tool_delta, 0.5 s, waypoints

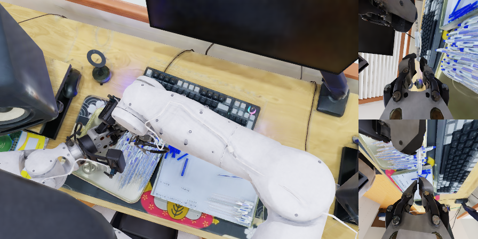R -71 819 184, 0 100 -1, 50 1 86, 4. L -147 850 225, 80 23 56, 4 91 -42, 8. Camera 958, 0 96 27, 100 0 0

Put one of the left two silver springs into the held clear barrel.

R503504501498499499496 L501500500500501500492
